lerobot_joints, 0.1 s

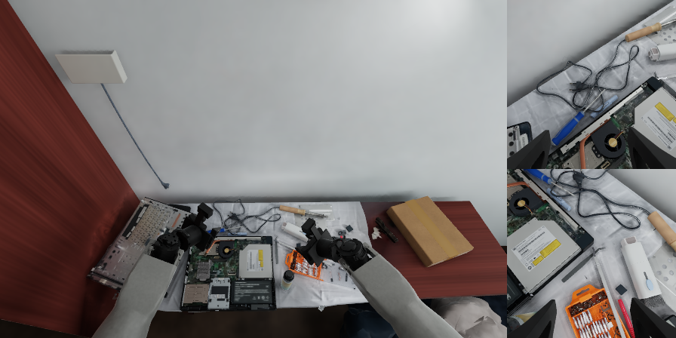R joints 2 -27 27 90 -6 -28 25, 505 -114 178, 48 51 -72, 73 -69 0, 60. L joints -7 24 -12 -93 2 25 26, 548 202 230, 65 -43 -63, -59 -80 -7, 63. Torso joints -30. Base. Camera 159 60 1010, 63 0 -78, 0 -100 0
{"right_j1.pos": 2.2, "right_j2.pos": -27.4, "right_j3.pos": 26.9, "right_j4.pos": 89.9, "right_j5.pos": -5.7, "right_j6.pos": -28.4, "right_j7.pos": 24.7, "right_grip.pos": 66, "left_j1.pos": -7.1, "left_j2.pos": 24.0, "left_j3.pos": -11.6, "left_j4.pos": -93.2, "left_j5.pos": 1.9, "left_j6.pos": 25.1, "left_j7.pos": 25.9, "left_grip.pos": 69, "t1.pos": -30.0, "forward.pos": 0.0, "left.pos": 0.0, "turn_left.pos": 0.0}

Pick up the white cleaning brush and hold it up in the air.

{"right_j1.pos": -1.5, "right_j2.pos": -28.3, "right_j3.pos": 28.5, "right_j4.pos": 86.1, "right_j5.pos": -4.8, "right_j6.pos": -28.5, "right_j7.pos": 29.0, "right_grip.pos": 66, "left_j1.pos": -6.4, "left_j2.pos": 25.2, "left_j3.pos": -13.0, "left_j4.pos": -92.3, "left_j5.pos": 1.9, "left_j6.pos": 22.5, "left_j7.pos": 28.5, "left_grip.pos": 71, "t1.pos": -30.0, "forward.pos": -0.2, "left.pos": -0.2, "turn_left.pos": 0.0}
